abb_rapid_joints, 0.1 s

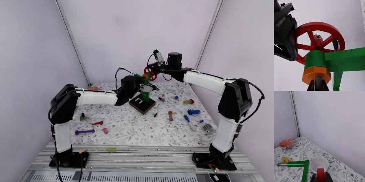R joints 32 107 95 2 -16 -2, 479 -73 358, 69 71 -15, 72 -70 -1, 12. L joints -53 113 80 31 -24 96, 407 -28 299, 88 -48 0, 6 10 -99, 9. Camera -176 4 666, 77 2 -64, 1 -100 -2
T_ROB_R: MoveAbsJ [32.1,106.9,94.9,1.9,-16.5,-1.9], vmax, fine, tool0;
T_ROB_R: g_MoveTo 11.6;
T_ROB_L: MoveAbsJ [-52.6,112.9,80.2,31.2,-24.5,96.1], vmax, fine, tool0;
T_ROB_L: g_MoveTo 8.8;

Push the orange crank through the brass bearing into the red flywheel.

T_ROB_R: MoveAbsJ [32.0,106.9,94.9,1.7,-19.4,-0.9], vmax, fine, tool0;
T_ROB_R: g_MoveTo 0.0;
T_ROB_L: g_MoveTo 0.0;
